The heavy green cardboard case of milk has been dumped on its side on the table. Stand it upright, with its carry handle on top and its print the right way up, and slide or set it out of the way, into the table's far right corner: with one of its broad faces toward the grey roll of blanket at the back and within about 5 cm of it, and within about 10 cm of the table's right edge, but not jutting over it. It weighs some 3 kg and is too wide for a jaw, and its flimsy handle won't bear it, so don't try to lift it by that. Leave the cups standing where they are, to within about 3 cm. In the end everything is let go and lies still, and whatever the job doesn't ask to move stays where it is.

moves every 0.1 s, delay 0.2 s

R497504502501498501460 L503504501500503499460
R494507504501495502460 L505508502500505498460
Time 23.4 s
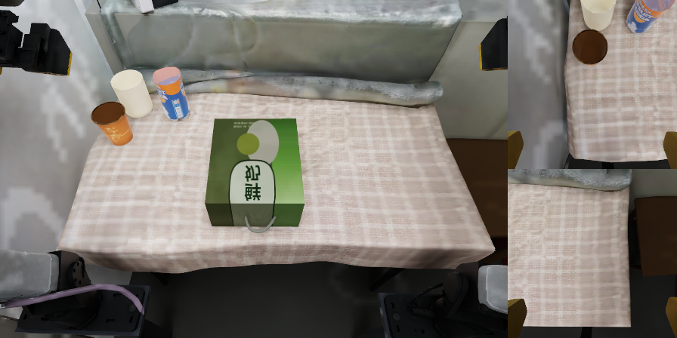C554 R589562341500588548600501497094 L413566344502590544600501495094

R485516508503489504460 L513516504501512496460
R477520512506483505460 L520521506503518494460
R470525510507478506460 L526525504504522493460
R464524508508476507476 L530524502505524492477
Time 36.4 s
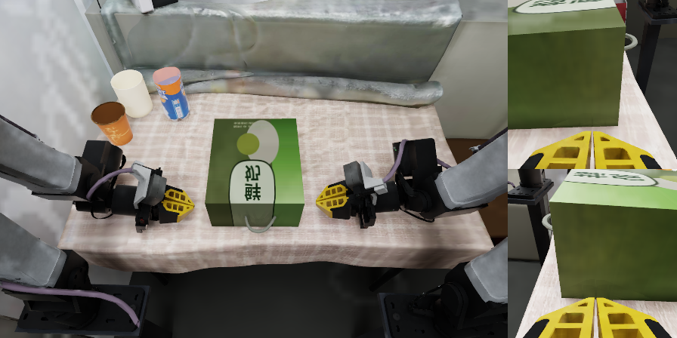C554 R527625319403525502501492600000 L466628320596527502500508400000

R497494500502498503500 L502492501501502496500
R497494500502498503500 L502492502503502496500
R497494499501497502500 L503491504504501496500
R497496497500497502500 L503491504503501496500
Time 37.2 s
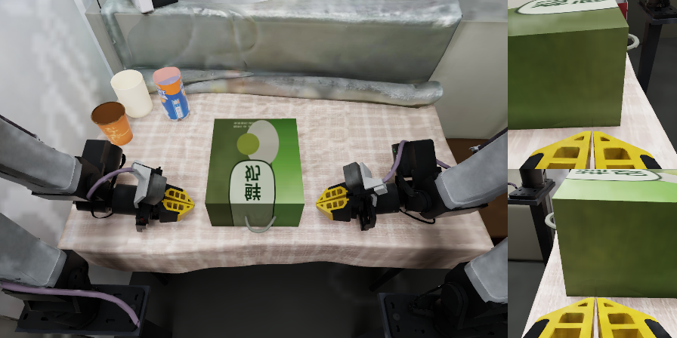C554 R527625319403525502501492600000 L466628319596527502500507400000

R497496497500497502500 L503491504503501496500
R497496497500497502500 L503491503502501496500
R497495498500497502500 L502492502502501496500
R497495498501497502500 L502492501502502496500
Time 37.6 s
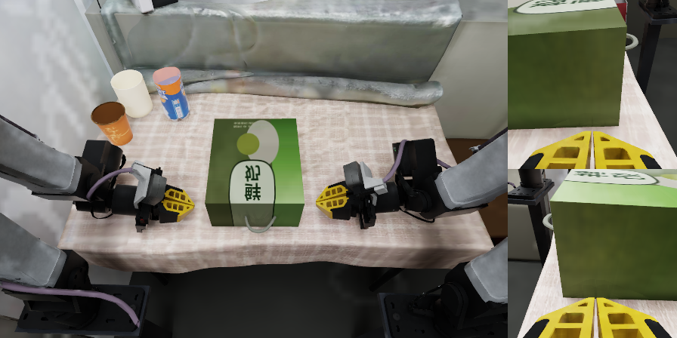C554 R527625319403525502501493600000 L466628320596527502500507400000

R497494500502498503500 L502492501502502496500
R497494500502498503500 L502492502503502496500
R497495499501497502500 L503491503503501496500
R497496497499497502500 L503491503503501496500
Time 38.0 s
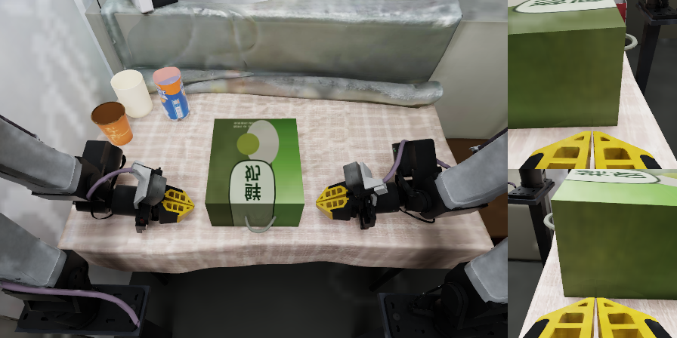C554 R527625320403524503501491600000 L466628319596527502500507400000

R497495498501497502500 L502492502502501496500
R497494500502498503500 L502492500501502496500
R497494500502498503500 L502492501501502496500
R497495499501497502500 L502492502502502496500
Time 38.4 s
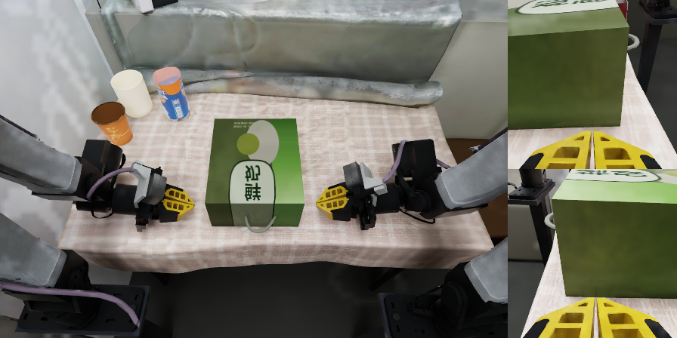C554 R527625320403524503501492600000 L466628320596527502500507400000

R497496497500497502500 L503491504503501496500
R497495498501497502500 L503491504503501496500
R497494500502498503500 L502492503502501496500
R497494500502498503500 L502492501502502496500
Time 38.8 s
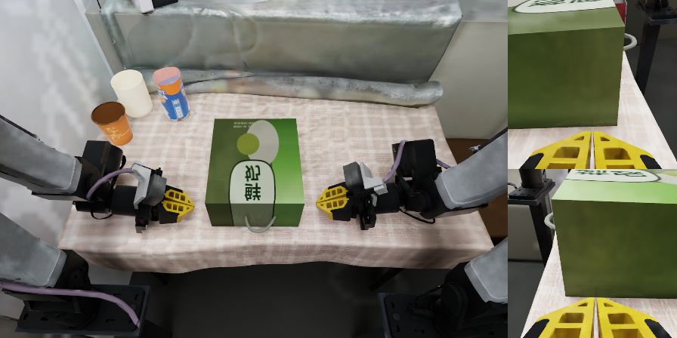C554 R527626319403525502501494600000 L466628320596527502500508400000

R497495499501497502500 L502492501502502496500
R497496497499497502500 L502492502502502496500
R497495498501497502500 L503491504503501496500
R497494500502497503500 L503491504503501496500
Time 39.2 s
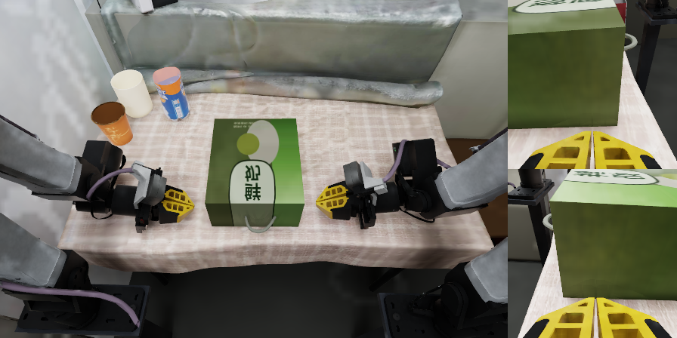C554 R527626319403525502501494600000 L466628319596527502500507400000

R497494500502497503500 L502492503502501496500
R497494500502498503500 L502492501501502496500
R497494500502498503500 L502492501501502496500
R497495498501497502500 L502492503503501496500
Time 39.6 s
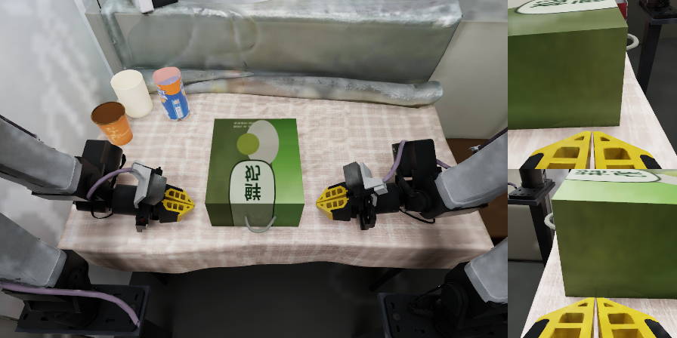C554 R527625320403524503501492600000 L466628319596527502500507400000

R497496497499497502500 L503491505504501496500
R497496498501497502500 L503491504502501496500
R497494499502497502500 L502492501501501496500
R497494499502497502500 L502492501501502496500
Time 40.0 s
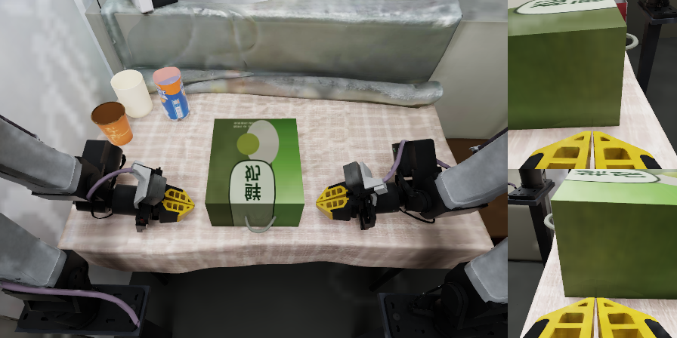C554 R527625319403525502501494600000 L466628320596527502500508400000

R497494500502498503500 L502492501502502496500
R497493501503498503500 L503492503503502496500
R497494499501498502500 L503491504503501496500
R497496497500497502500 L502491503503501496500
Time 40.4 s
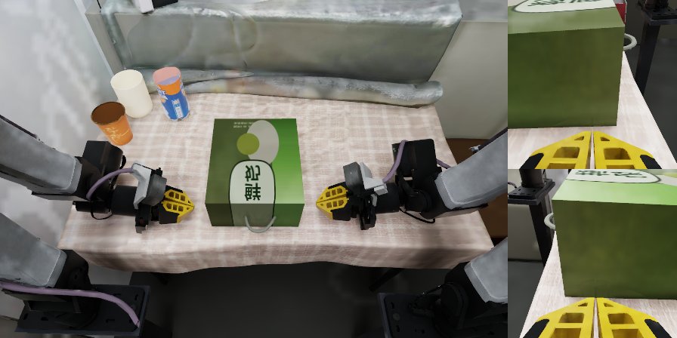C554 R527625320403524503501491600000 L466628319596527502500507400000

R497496498500497502500 L502492502502501496500
R497495498501498502500 L502492502502501496500
R497495499501498502500 L502492502502502496500
R497495499501498502500 L502492502502501496500
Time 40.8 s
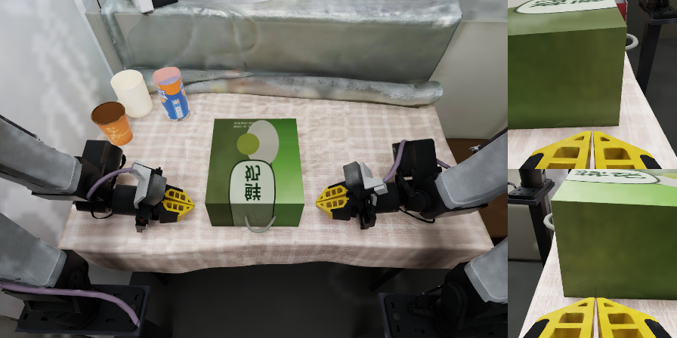C554 R527625319403524502501492600000 L466628320596527502500508400000

R497495498500497502500 L503492503502501496500
R497495498500497502500 L502492503502501496500
R497495499501497502500 L502492500501501496500
R497494500503498503500 L502492500501502496500
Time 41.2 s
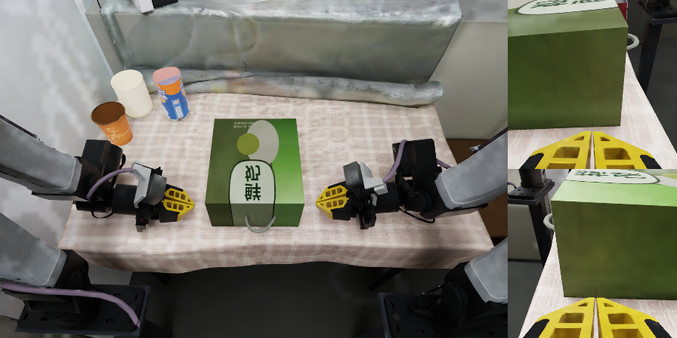C554 R527626319403525502500494600000 L466628320596527503500509400000

R497493500503498503500 L502492500501502496500
R497495499501498502500 L502492502502502496500
R497496497499497502500 L502491504503501496500
R497496497499497502500 L503491504503501496500
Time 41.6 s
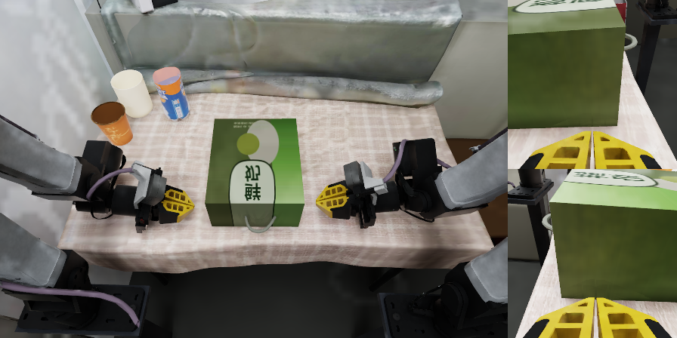C554 R527625320403524503501491600000 L466628319596527502500507400000

R497495498500497502500 L503491503502501496500
R497495499501498502500 L502492502502501496500
R497494500502498502500 L502492501501502496500
R497494500502498503500 L502492501502502496500
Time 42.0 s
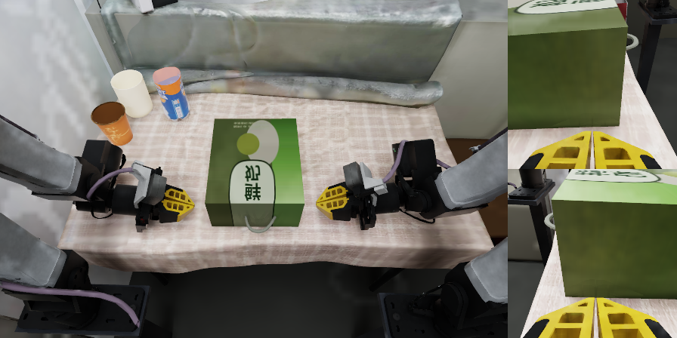C554 R527626319403525502501494600000 L466628320596527502500508400000

R497494499502497502500 L502492503503501496500
R497495498500497502500 L503491504503501496500
R497495498501497502500 L502491503502501496500
R497494500503498503500 L502492502501501496500
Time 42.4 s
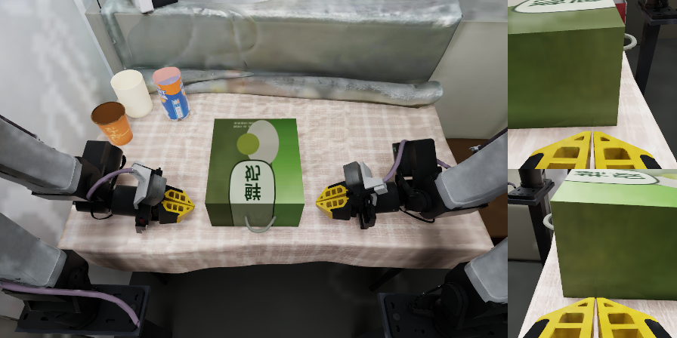C554 R527626319403525502500494600000 L466628320596527502500508400000

R497494500503498503500 L502492502502502496500
R497495499501498502500 L502492502502502496500
R497496496499497502500 L502492503502501496500
R497496497499497502500 L503491504503501496500
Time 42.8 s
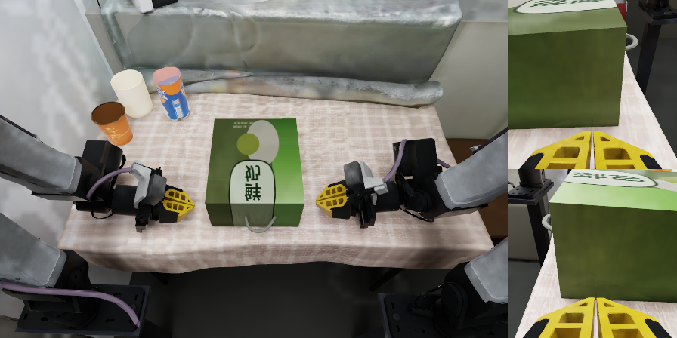C554 R527625320403524503501491600000 L466628319596527502500507400000

R497496497500497502500 L502491503502501496500
R491488496502496503500 L508484500502502494500
R485481494502495505500 L513476498502503491500
R482482494501496504500 L516477496499503492500
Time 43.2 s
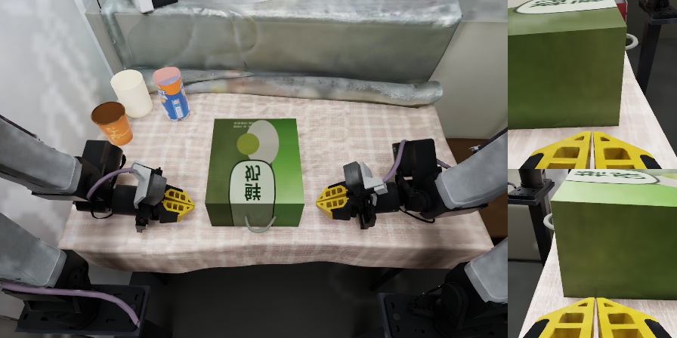C554 R525624319403524501499490599000 L467627320597526503499513401000

R483488494497497503500 L516483494493502493500
R486494496495499501500 L514490494491502495500
R488498498495500500500 L512494493489501497500
R490501497494500500500 L510496494490501498500
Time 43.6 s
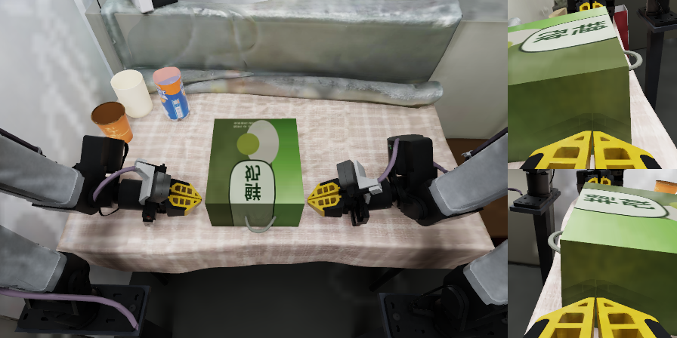C554 R520620318402520499496486599000 L472622320598520502498518402000

R492502497495500500500 L508498496491501499500
R492500496496499500500 L507499496493502499500
R492499495497497500500 L506497495496503499500
R490497494499496501500 L507495494498504498500
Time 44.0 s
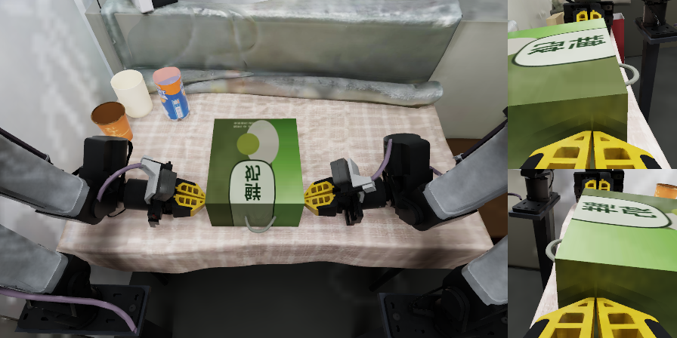C554 R519620318402520499497488599000 L474621320598519500498512401000

R489495493500494501500 L508493492500506497500
R488494491501493502500 L509492491500507496500
R486492490502492502500 L510490489500509496500
R485491489502491503500 L510489488501510495500
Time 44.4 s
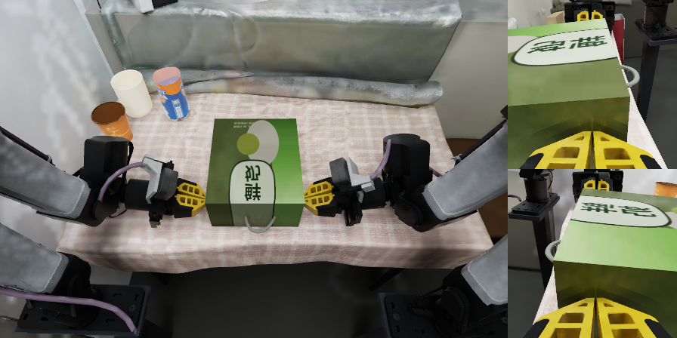C554 R519620318402520499497489599000 L474621320598519501499511401000

R485490488502490503500 L511487487501511495500
R485490488502490503500 L511487487501511495500
R485490488502490503500 L510487487501511494500
R485490488502490503500 L510487487501511494500
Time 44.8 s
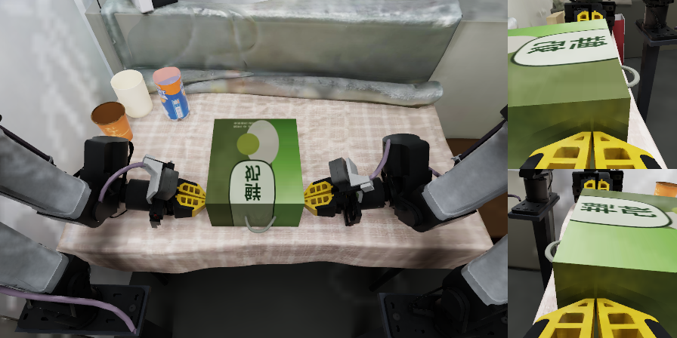C554 R518620318402520499497489599000 L475621319598520500498510401000

R485490488502490503500 L510487487501511495500
R486490488502490503500 L510487487501511495500
R486490488502490503500 L510487487502511494500
R485490488502490503500 L510487487502511494500
R485490488502490503500 L510487487502511494500
R483482493506490505500 L511487487502511494500
R481475497510489507500 L512487488503511495500
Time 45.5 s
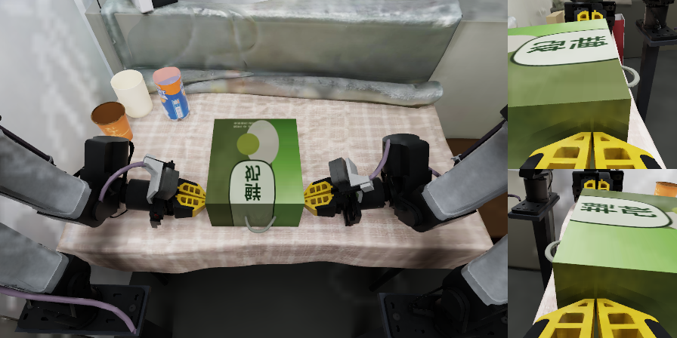C554 R518620318402520499497489599000 L475621319598520501499510400000

R480473497511488507500 L513484487504512494500
R479471496512487508500 L514481488505513493500
R478468497513487509500 L515479487506514492500
R477465497514486509500 L516476487507515491500
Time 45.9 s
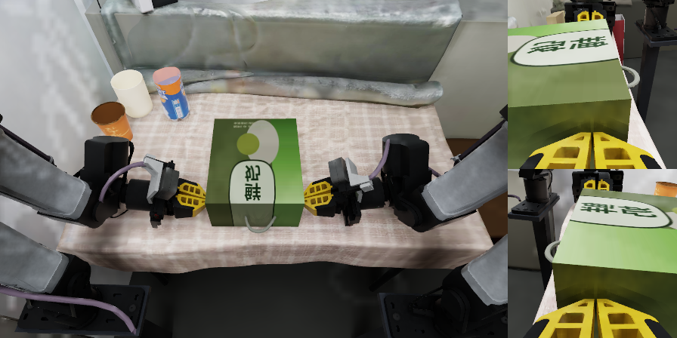C554 R518620318402520499497489599000 L475621320598519501499510400000

R477463498515486509500 L516474488508516491500
R477461498517485510500 L516472488509517490500
R477457500517486510500 L516468490509517490500
R477453501517486510500 L516465491509516490500
